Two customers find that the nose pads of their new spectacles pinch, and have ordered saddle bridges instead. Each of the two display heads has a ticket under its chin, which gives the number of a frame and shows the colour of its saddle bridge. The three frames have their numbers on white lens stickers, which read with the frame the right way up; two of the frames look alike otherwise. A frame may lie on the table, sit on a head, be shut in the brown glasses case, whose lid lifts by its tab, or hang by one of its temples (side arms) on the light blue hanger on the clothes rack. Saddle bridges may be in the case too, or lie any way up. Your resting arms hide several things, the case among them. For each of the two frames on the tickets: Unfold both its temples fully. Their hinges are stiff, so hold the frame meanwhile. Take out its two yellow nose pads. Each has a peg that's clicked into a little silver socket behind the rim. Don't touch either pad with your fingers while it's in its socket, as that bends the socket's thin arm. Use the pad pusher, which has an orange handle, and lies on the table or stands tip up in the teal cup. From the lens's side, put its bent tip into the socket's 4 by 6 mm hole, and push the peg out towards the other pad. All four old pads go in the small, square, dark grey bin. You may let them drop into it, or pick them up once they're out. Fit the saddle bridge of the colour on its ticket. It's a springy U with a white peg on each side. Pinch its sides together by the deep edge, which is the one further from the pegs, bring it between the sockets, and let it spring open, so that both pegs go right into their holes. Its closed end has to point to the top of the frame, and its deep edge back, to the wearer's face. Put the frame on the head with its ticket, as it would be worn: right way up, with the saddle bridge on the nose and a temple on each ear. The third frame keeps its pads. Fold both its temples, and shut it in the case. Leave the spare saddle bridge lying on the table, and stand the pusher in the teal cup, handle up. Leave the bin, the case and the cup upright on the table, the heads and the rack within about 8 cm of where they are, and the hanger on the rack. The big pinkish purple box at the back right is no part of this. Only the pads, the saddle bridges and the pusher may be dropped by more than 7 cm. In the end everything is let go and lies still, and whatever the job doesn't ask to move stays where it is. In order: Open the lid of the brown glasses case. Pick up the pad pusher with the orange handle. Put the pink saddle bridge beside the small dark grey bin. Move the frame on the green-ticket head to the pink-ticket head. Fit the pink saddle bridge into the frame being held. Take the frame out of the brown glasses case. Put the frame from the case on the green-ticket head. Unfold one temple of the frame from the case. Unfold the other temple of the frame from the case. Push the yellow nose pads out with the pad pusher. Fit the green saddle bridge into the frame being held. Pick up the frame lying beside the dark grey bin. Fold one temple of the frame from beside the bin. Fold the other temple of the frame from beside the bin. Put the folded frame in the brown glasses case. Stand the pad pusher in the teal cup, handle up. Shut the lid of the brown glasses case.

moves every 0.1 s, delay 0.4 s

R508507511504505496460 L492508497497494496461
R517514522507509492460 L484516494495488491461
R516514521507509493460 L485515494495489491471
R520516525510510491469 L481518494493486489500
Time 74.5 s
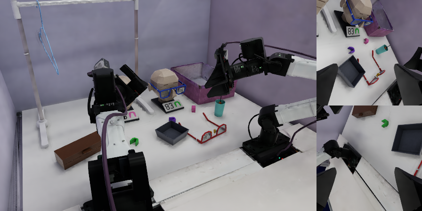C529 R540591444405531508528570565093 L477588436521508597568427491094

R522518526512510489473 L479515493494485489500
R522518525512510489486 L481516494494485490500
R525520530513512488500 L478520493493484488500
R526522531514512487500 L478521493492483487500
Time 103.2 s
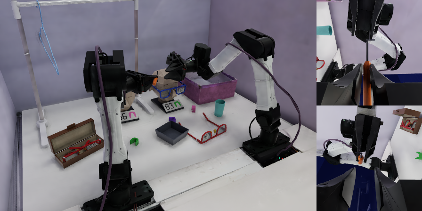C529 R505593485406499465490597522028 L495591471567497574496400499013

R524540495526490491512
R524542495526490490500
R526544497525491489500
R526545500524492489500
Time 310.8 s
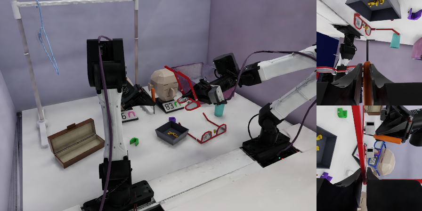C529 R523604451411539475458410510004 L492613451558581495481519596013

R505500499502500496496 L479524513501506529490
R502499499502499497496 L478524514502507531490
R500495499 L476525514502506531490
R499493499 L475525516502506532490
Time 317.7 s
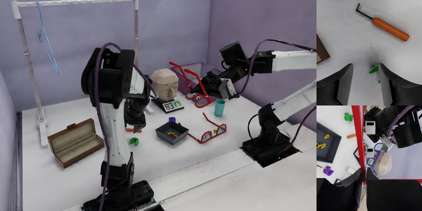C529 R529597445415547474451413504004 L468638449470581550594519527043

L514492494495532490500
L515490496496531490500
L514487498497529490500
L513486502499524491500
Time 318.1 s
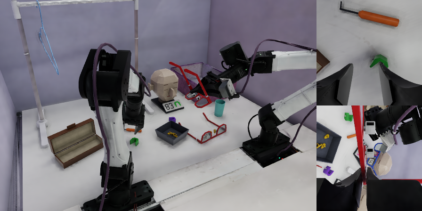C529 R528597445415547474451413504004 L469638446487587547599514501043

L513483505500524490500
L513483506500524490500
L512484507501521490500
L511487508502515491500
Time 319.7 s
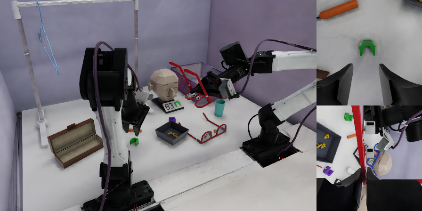C529 R528597445415547474451413504004 L474636442519592536589499455043

hold
L500507501
L501514501500499500500
L501515500
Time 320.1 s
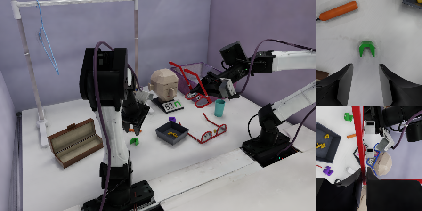C529 R528597445415547474451413504004 L474635443519591536589499455043

L501519497
L502520495498498500500
L502520495
L501516495
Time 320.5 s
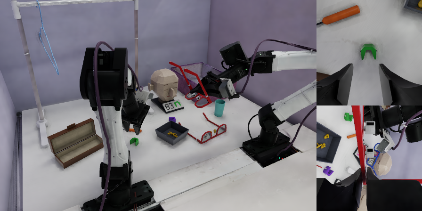C529 R528597445415547474451413504004 L474637445519590538589500455043

L500514495
L500514494
L500514493
L500516491
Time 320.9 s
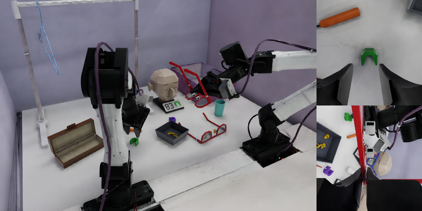C529 R528597445415547474451413504004 L474640445519590538590499456043

L500516492
L500515492
L500512492
L500509492
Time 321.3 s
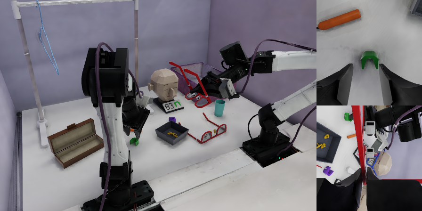C529 R528597445415547474451413504004 L474642446519590539590500456043

L499508492
L499508491
L500508491
L500507491
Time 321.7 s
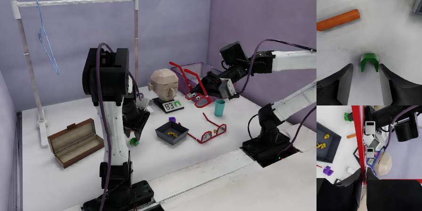C529 R528597445415547474451413504004 L474644446519590539590500456043

L499504495
L499502497
hold
L500501499500500501460
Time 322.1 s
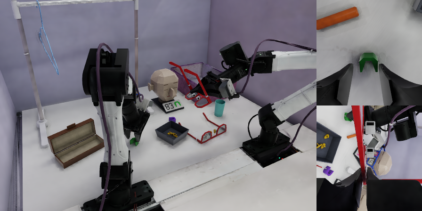C529 R528597445415547474451413504004 L474645444519590538590499457043

L500500499500500501460
L500500500500500500469
L501500500500500500482
L501500500500500500482
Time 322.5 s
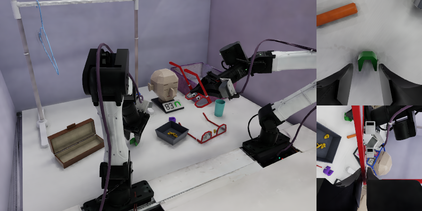C529 R528597445415547474451413504004 L474646444519591537591499458031

L501500500500500500482
hold
hold
hold
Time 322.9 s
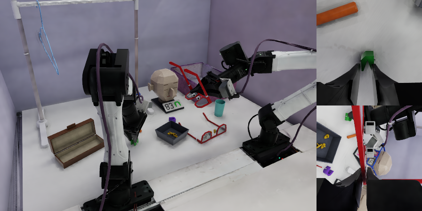C529 R528597445415547474451413504004 L474646444518591537591499458019

hold
L501487500
L501474499
L504459494502503498490
L507445492505505496490
L513433485510509493490
L520430476512514490490
L525431467511518488490
L529432463511520487490
L535433469509523486490
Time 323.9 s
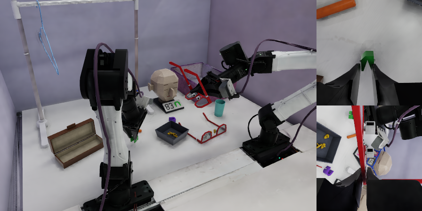C529 R528597445415547474451413504004 L475636441519590539590499457019

L541435473507525485490
L550438485503527485490
L555443492501527486490
L558445498499528486490
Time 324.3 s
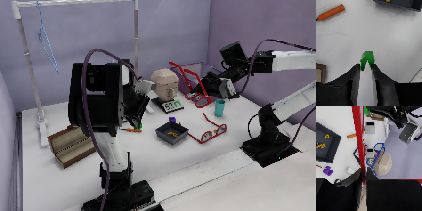C529 R528597445415547474451413504004 L481617433533582547583498445019

L558448500498527486490
L556448501497527486490
L556447500498527486490
L557448499498527486490
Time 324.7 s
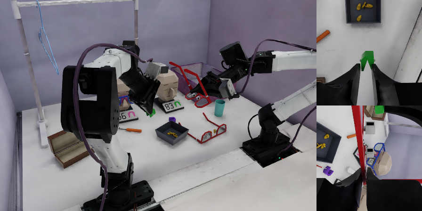C529 R528597445415547474451413504004 L496600432553575539567491426019

L557451497498527486490
L544469493498521488490
L530485490498514491490
L517497487498509494490
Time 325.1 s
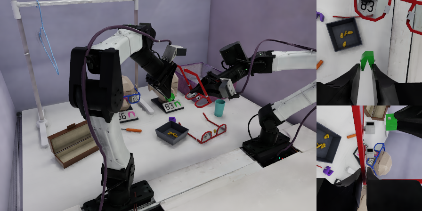C529 R528597445415547474451413504004 L512587437568570523547484413019

L511497490499506495490
L509499492499505495490
L509499495500504495490
L509499496501503495490
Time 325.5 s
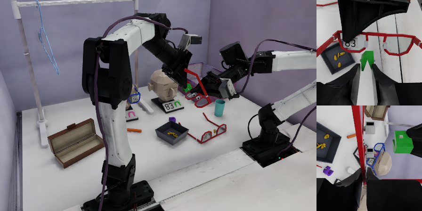C529 R528597445415547474451413504004 L523582437575566512532480407019

L510499496501503495490
L510498497502503495490
L507494498502502495490
L506492498502502495490
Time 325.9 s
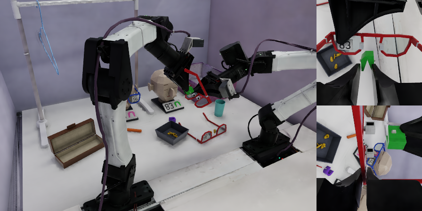C529 R528597445415547474451413504004 L525585436575566509530478407019

L504490498502502495490
L504490497502502495490
L503490496501502495490
L503490496501502495490
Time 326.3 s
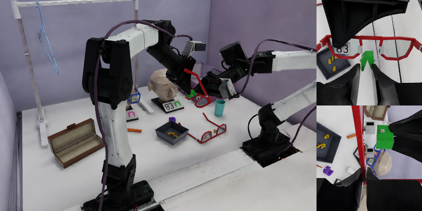C529 R528597445415547474451413504004 L526587436575566508530478407019

L503490496501502495490
L502491496501501496490
L501493497502501497490
L500496499
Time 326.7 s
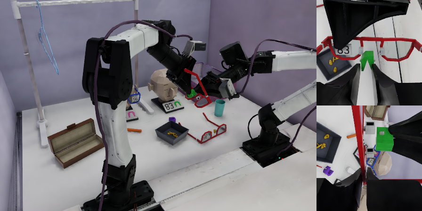C529 R528597445415547474451413504004 L527586436576565508529478407019

hold
L499502501
L499503502
L499503501
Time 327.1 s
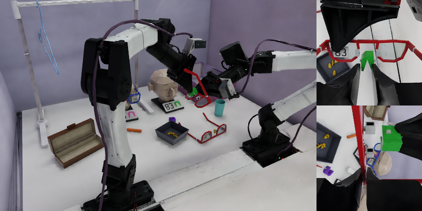C529 R528597445415547474451413504004 L527584435578562508527479406019

L499502501
L500502501
L500502501
L500502501
L499502501
L499502501
L501503501501500500490
L504504501503501499490
L504505501503501499490
L504502501503500499490
L505499501504500498490
L505498500503500499490
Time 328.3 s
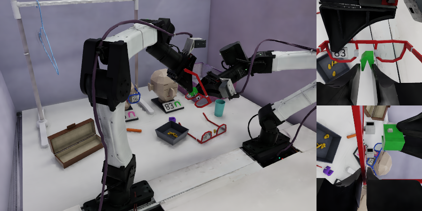C529 R528597445415547474451413504004 L528585435578562508526478406019

L504497499503500499490
L503495498
L503495499
L503495499
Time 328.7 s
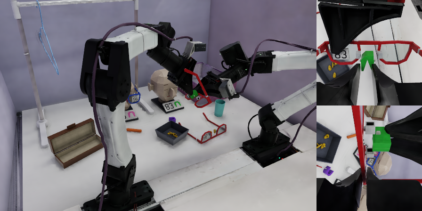C529 R529597445415547474451413504004 L528588436579561508526479406019

L502495499
L501496499
L499497499
L498499499
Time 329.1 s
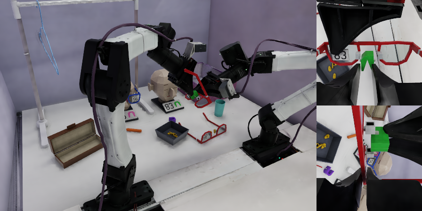C529 R529597445415547474451413504004 L529587435579561508526479406019

L499500500
L499502500
hold
hold
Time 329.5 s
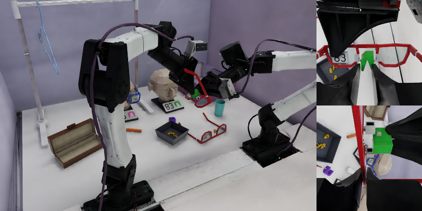C529 R528597445415547474451413504004 L529586435580560510526481405019

L501503500
L502504499
L502505499
L503505500
